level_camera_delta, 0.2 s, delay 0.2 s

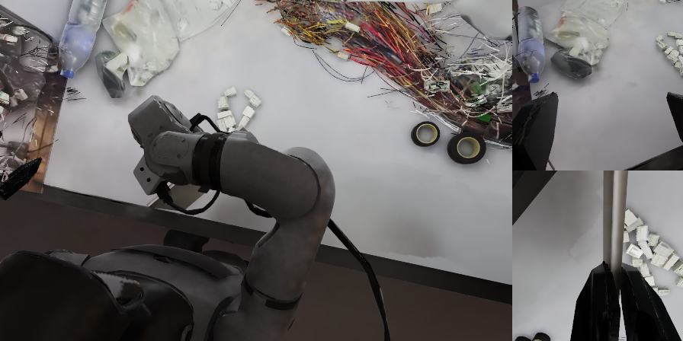R -173 555 45, 5 99 -17, -62 16 77, 6. L -458 467 59, 41 58 70, 86 0 -50, 80. Camera 713, -16 99 5, 99 16 0

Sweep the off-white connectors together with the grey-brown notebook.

R505501504497518497494 L500500500
